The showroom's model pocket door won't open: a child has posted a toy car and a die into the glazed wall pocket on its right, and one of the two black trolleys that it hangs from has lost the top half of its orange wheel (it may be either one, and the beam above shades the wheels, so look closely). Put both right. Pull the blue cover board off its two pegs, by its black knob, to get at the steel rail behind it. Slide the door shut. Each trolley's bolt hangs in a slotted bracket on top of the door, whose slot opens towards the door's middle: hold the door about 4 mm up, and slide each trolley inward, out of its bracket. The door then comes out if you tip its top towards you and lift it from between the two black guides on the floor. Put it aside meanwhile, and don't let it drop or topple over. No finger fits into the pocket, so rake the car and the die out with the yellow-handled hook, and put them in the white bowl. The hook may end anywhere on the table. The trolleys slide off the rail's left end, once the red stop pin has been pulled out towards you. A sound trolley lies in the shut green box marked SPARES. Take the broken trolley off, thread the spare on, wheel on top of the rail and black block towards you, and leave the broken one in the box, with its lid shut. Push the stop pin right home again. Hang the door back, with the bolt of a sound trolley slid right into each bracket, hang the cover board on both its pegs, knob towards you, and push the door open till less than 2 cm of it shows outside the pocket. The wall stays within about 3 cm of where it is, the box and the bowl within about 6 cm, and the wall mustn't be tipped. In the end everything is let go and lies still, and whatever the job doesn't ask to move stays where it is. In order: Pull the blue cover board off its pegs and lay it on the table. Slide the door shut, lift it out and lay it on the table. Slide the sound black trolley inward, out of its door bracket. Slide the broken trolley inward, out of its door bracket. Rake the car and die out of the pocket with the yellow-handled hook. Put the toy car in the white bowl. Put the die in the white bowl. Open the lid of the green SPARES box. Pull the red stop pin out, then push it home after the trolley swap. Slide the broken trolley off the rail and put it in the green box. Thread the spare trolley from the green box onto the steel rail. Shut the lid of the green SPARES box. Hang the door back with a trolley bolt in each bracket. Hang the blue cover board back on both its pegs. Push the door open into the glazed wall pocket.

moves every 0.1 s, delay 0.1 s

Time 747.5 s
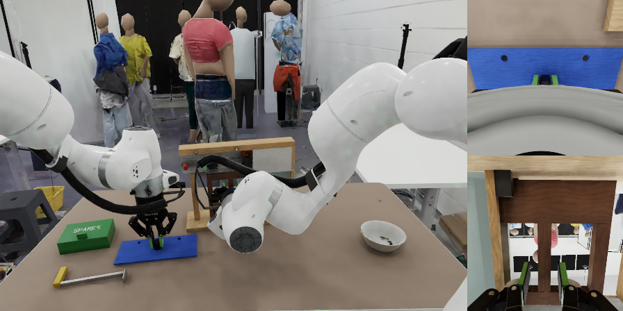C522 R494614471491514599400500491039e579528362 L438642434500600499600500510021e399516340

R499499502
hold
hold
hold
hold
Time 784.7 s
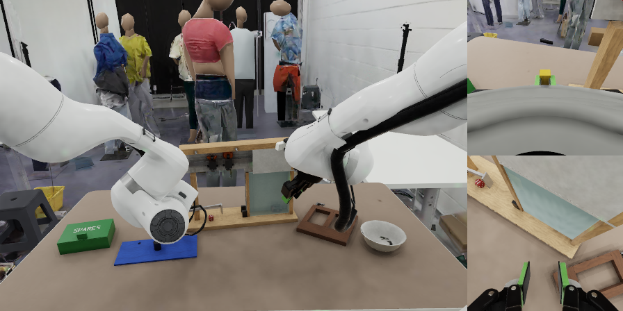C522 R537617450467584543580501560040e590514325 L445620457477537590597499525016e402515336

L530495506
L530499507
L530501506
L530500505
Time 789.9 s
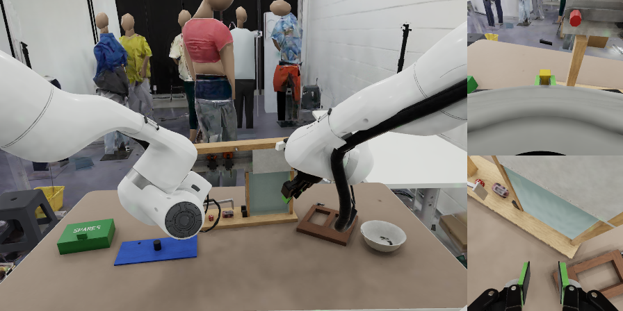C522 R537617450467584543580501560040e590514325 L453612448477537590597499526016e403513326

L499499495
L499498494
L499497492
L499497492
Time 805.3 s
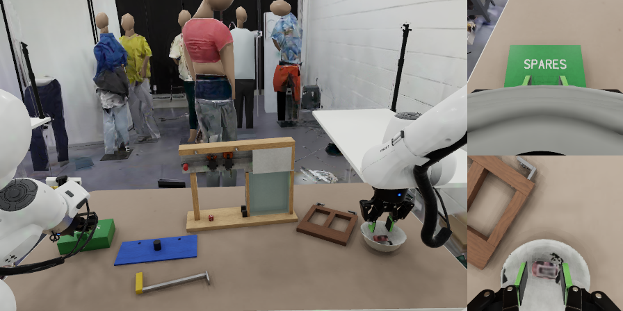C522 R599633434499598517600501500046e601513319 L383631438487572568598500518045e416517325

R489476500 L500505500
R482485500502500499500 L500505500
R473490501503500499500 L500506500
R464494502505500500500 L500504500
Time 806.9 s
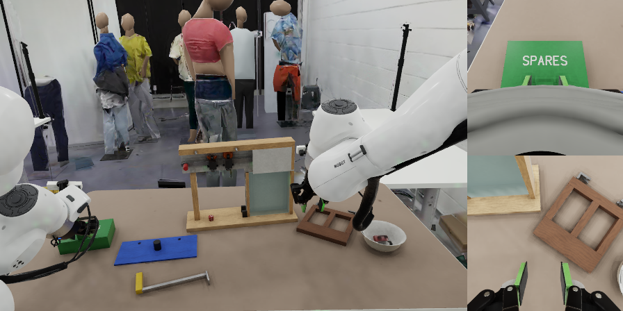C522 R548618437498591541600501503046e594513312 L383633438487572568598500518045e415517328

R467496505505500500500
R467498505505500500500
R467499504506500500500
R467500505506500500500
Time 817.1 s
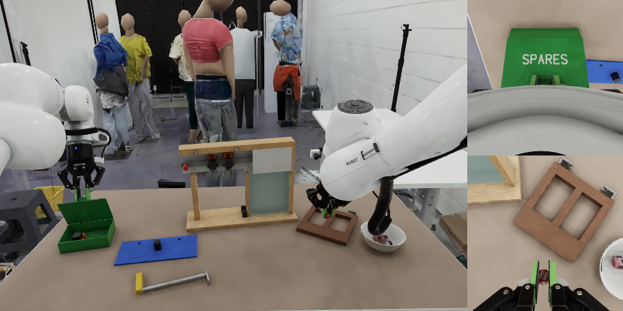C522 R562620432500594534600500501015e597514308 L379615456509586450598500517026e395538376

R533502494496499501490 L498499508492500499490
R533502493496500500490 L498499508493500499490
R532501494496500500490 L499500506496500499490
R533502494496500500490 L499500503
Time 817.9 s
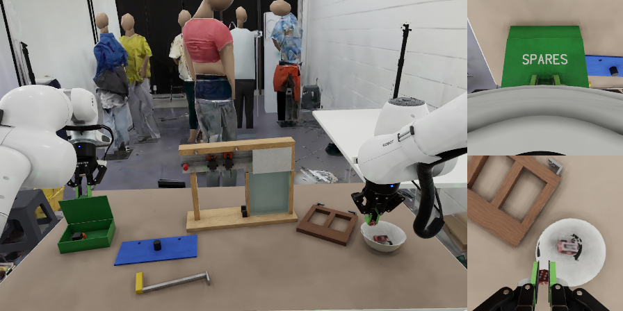C522 R590624427499598521600500501015e602515305 L379614459511579440599499517026e391551387

R524511497497500500490
R517517499498500500490
R506512501
R502509502
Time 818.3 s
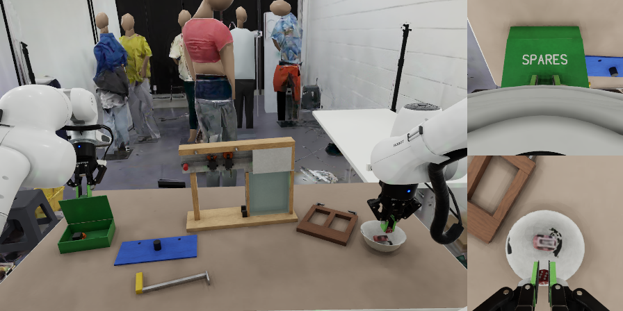C522 R599630425500599516600500500015e602514307 L379614459511580441598499517026e391551387

R502509502
R502509501
R501508502
R500506502
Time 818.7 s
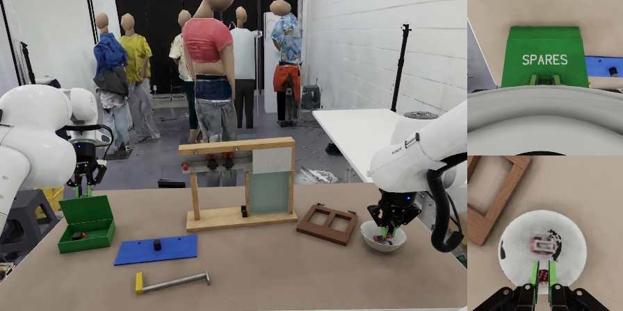C522 R600634425500599516600500500015e602514311 L379614459511580441598499517026e391550387

R500506502
R500505502
R500504502
R500503501
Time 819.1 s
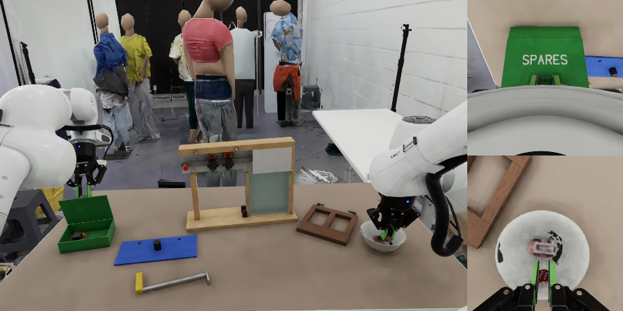C522 R600636425500599516600500500015e602514312 L379614459511580441598499517026e391550387

R500504502
R500504502
R500506502
R500507502
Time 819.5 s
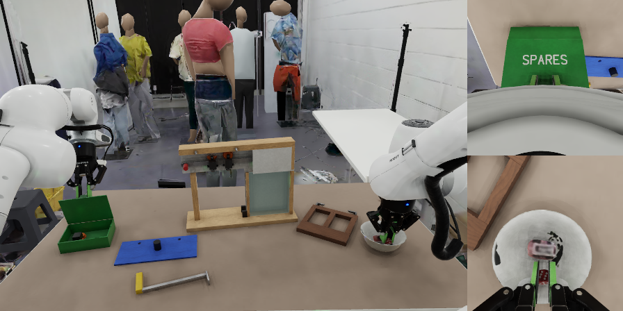C522 R600638425500599516600500500015e601514314 L379614459511580441598499517026e391550387

R499503502
hold
R499498502
R499498502
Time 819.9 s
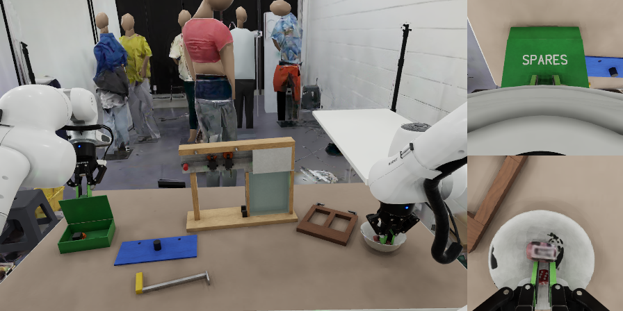C522 R600640425500599516600500500015e601513315 L379614459511580441598499517026e391550387

R499498502
hold
hold
hold
R500499500500500500518 L500500500500500500514
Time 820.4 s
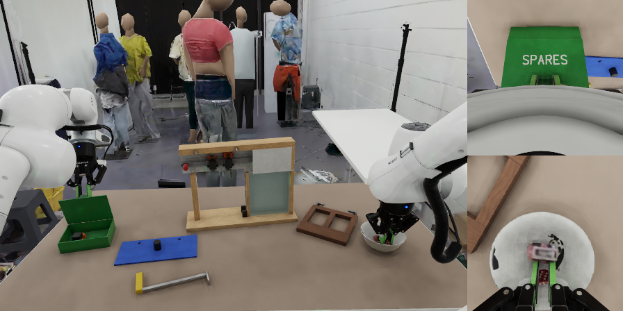C522 R600640426500599517600500500015e601513315 L379614459511580441598499518026e391551387

R500499499500500500518 L500500500500500500512
R500500499500500500518 L500500500500500500512
R500501499500500500510 L503498500
R501487500 L503485500
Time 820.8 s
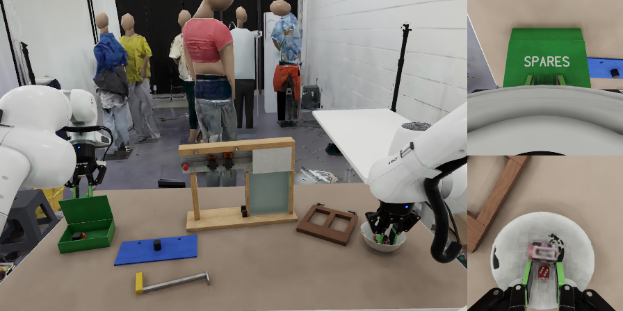C522 R600640425500599517600500500033e601514314 L378615459511580441598500517038e391550387

R501472501 L502474499
R497462499 L502474497503499501500
R493464499 L503483495505499501500
R492470501 L504489493505500501500
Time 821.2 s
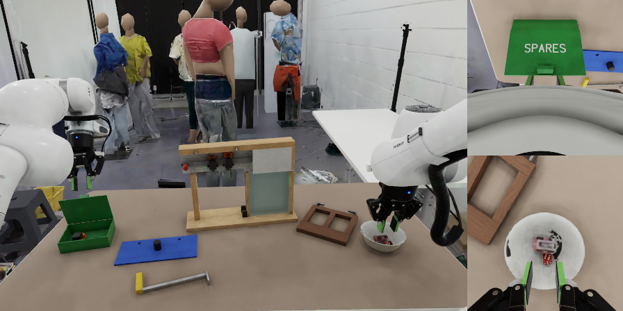C522 R599628426499598517600501501033e602514307 L379606459511582443598500518038e391547384

R483477503502500499500 L506489489509500502500
R473482503503500500500 L507490486514500503500
R466489503504501500500 L510488479517500503500
R468492505504501499500 L510488478518500503500
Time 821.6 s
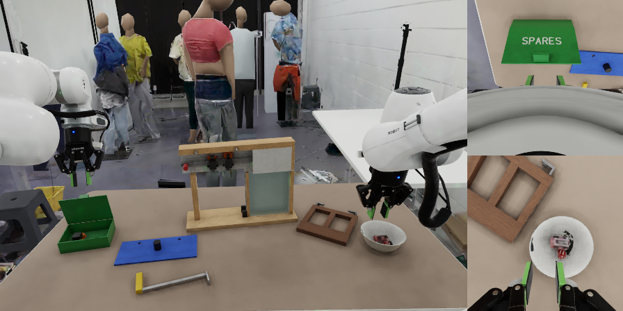C522 R590619427499598520600500501033e602515302 L382601455508590457598500518038e394531369

R468493506504500499500 L511493481518500503500
R467493506504500499500 L515495480518501503500
R468492507504501499500 L519497480518502503500
R468493506504501499500 L521499481518502503500
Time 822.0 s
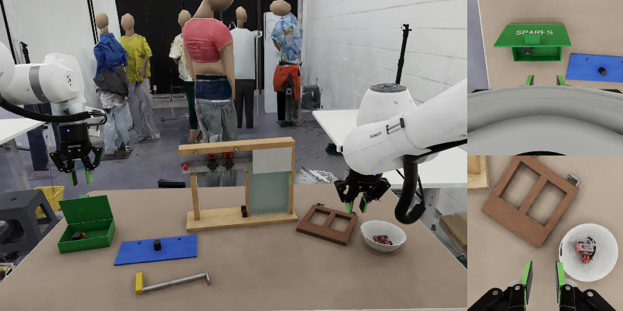C522 R576615429500596526600500501033e601515302 L388596447504598482599499516038e391516341

R467494507504500499500 L521501481518501502500
R468494507504500499500 L521501481518501502500
R468493507503501499500 L518500483516502502500
R467493507503501499500 L516500485514501502500
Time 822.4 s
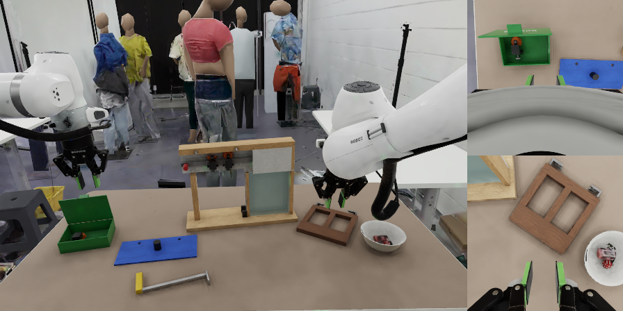C522 R562612431501595532600499501033e598515303 L397595440500600508599499513038e382512317

R467493507504501499500 L513500489512501502500
R468494506504500499500 L511500490510501502500
R468493506504500500500 L508500491508500501500
R468493507504501500500 L506500494506500501500
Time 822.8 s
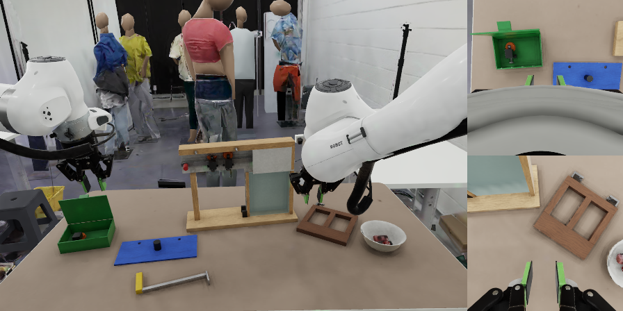C522 R548608433501593537600498501033e595514307 L402595435498597525599499511038e377514304

R467493508504501499500 L505500495505500501500
R467494507504500499500 L505499495505500501500
R468493508504500499500 L505499495505500500500
R468493507504501499500 L504500495504500500500
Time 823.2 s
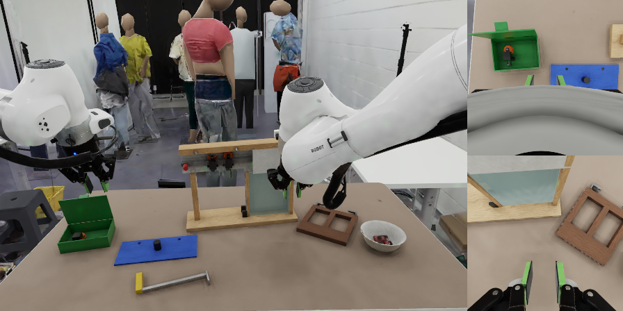C522 R534605436501591542600498501033e592514311 L405594433497595532599500510038e376515298

R467493507504501499500 L504500496504500501500
R467493507504501499500 L504500497504500501500
R468493508504500499500 L503500497
R467494508505500499500
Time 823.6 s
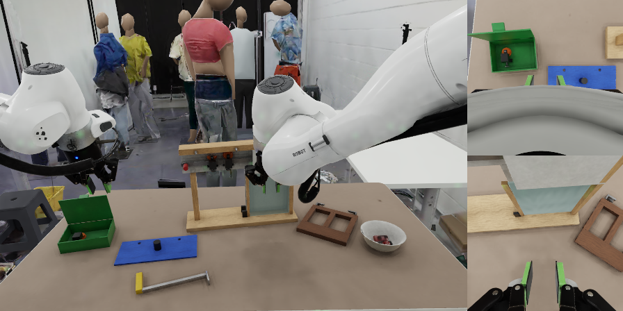C522 R520601438502588548600497500033e588514316 L407594432496593537600500509038e376516295

R467494508506500500500
R467494508507500500500
R468493508509500500500
R467494509510500500500
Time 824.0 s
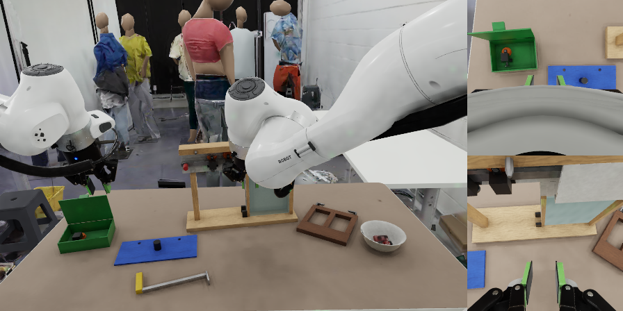C522 R506598440502583556600497501033e585514322 L407594432496593538600500510038e376516294

R467495508512499501500
R467495509513499501500
R467495509515498502500
R465495509516498502500
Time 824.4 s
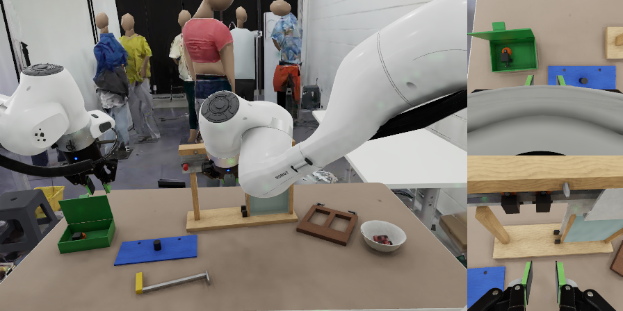C522 R492595443499572570600498503033e581515329 L407594432496593538600500510038e376516294

R466495510517498502500
R466494510517498502500
R465494509518498502500
R465494509518498502500
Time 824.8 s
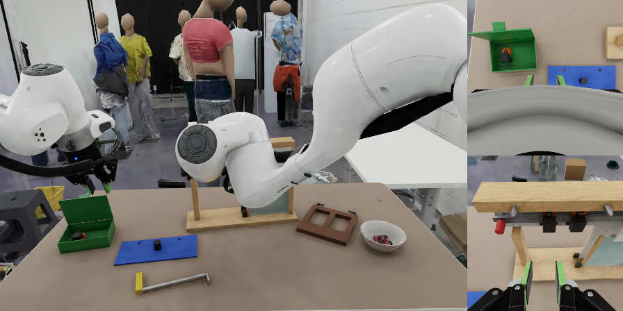C522 R480593446496555583600500506033e578517336 L407594432496593538600500510038e376516294

R465495509517498502500
R467496510515498502500
R476499515511498502500
R483502520508499502500
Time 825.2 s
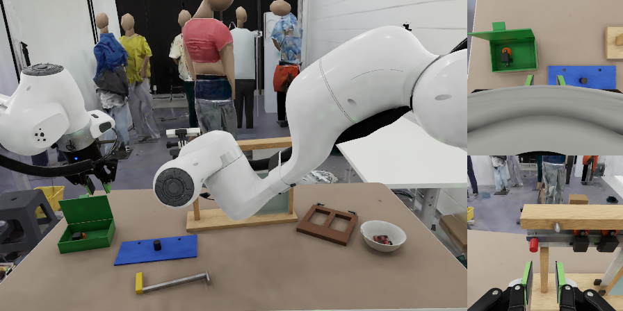C522 R465590450492531595600500509033e570522346 L407594432496593538600500510038e376516294

R491503522504499501500
R493504518
R496502508
R497502507
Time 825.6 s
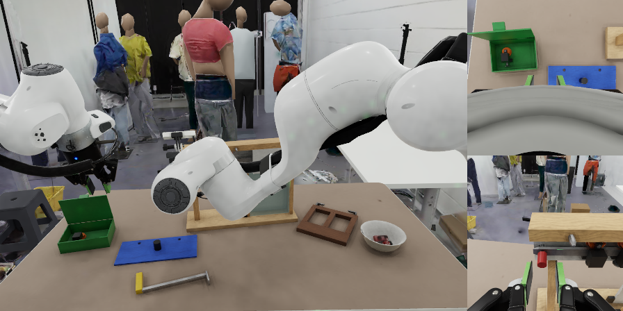C522 R461591458491526596600500510033e567526352 L407594432496593538600500510038e376516294

R497503508
R498503508
R497503507
R498502505
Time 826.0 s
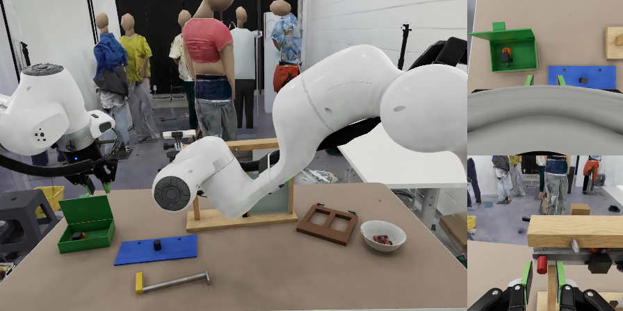C522 R461592460491526596600500510033e566528354 L407594432496593538600500510038e376516294

R498502505
R498503505
R498503506
R498503508
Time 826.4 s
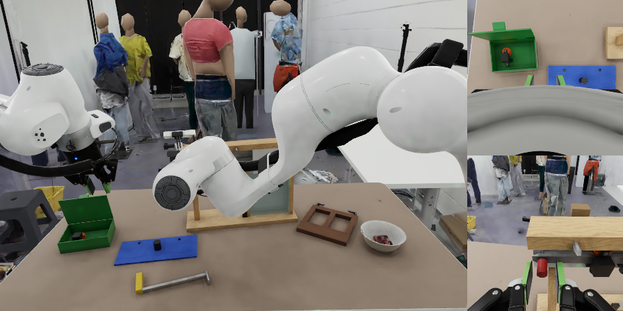C522 R461592462491526596600500510033e566528355 L407594432496593538600500510038e376516294

R497503508
R497502504
R498501502
hold
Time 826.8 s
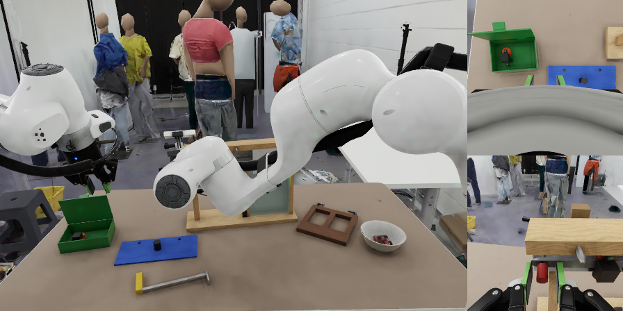C522 R460593464491526596600500510033e565529356 L407594432496593538600500510038e376516294

hold
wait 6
R500500500500500500466
R500500499500500500466
R500500499500500500470
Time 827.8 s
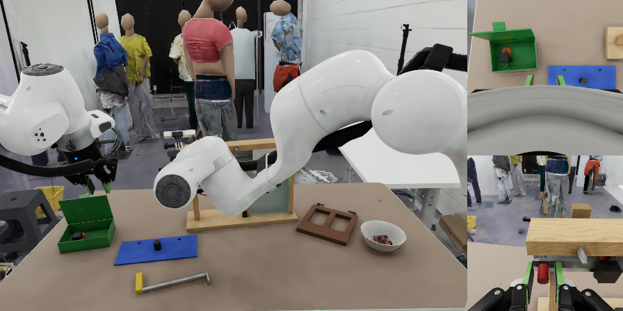C522 R460593465490526596599501510025e565530356 L407594432496593538600500510038e376516294

R500501499500500500479
R500500500500500500486
R500500500500500500486
R500500500500500500486
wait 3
R501500493
R502500487
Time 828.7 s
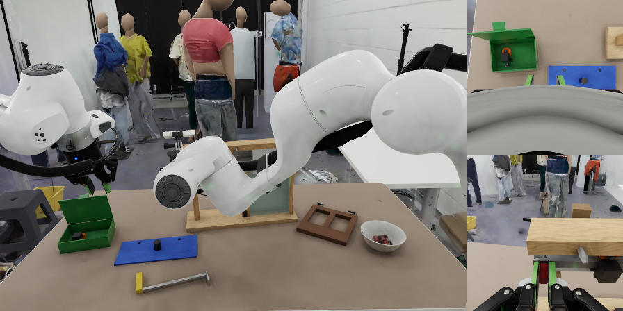C522 R460593464490526596599501510014e565529356 L407594432496593538600500510038e376516294

R502500481
R502500481
R503497485499501500490
R505494487498501500490
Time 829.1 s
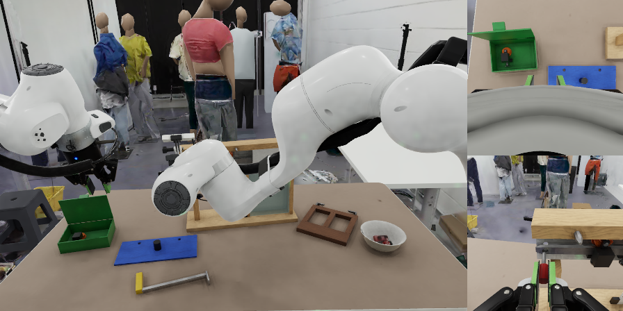C522 R460593458490526596599501511014e566527353 L407594432496593538600500510038e376516294

R509487484494500499490 L509504505504499500500
R512483478491500499490 L519507510509499501500
R516475482488499498490 L528512513512498501500
R516474486487497497490 L527513514513497501500
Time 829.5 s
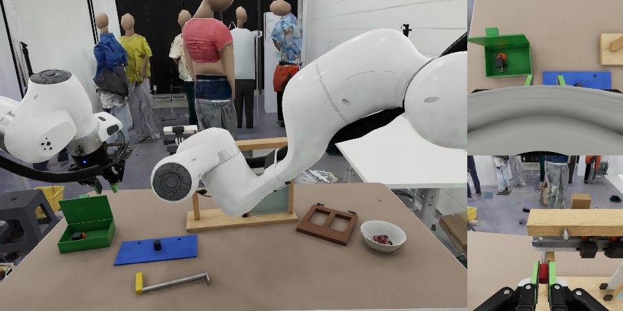C522 R464588451490536593599501510014e571522346 L413596434496589545599500511038e378516295

R515472495484494497490 L526511516514498501500
R515470499483493497490 L527512515514498501500
R509481500490496499490 L515507509508498501500
R508482499490496498490 L515506509508498501500
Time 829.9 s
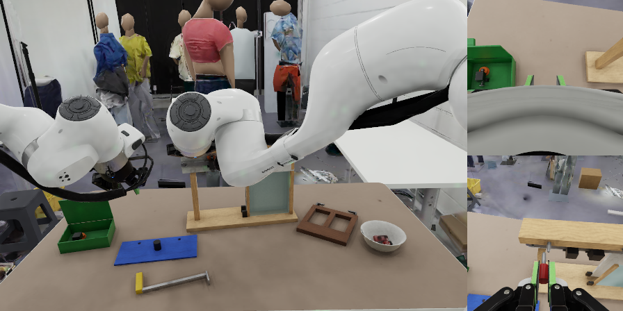C522 R470576449485554583598500517014e578517336 L424601440493580560599499513038e387514299

R510480497486494497490 L521504511511498501500
R510475501489495499490 L519507508508499501500
R509479502492493498490 L519506508509499501500
R506489503489489496490 L522497511514499501500
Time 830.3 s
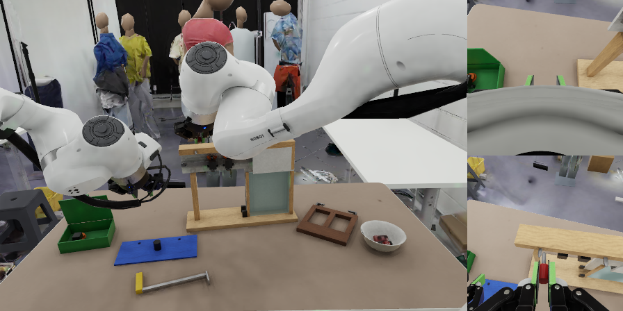C522 R474568449482566573597500524014e580516333 L431603444491572569599498515038e396513303

R509480513489485497490 L535501508518500502500
R508484514492483497490 L534498508518500503500
R504495510494484497490 L532493509519501503500
R503493513495486498490 L533495506519501503500e526506502
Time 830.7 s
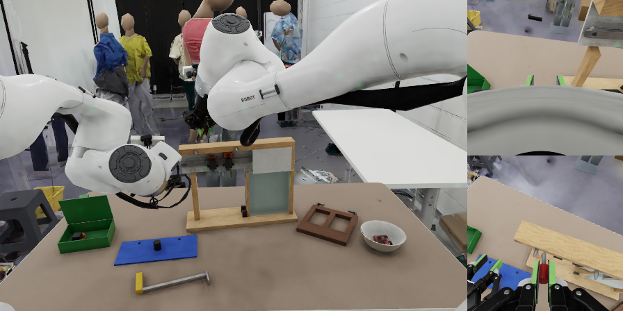C522 R477563453472576559590499544014e581516334 L444601447489553584599498514038e408515305

R503493511495489498490 L533496506518501502500e518504506
R501494507496490499490 L531497507517500502500
R501495506497492499490 L532497507517500502500
R502496505497493499490 L532498507517500502500
